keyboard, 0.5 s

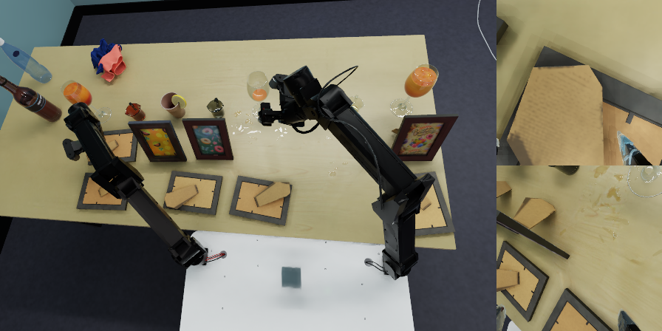R -31 721 393, -61 76 24, 79 57 22, 68. L -689 912 408, -42 90 -9, -43 -11 89, 82. Camera 943, -12 93 33, 99 13 0

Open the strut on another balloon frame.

L> a2 f6 s1 k5 e1 j2 x1
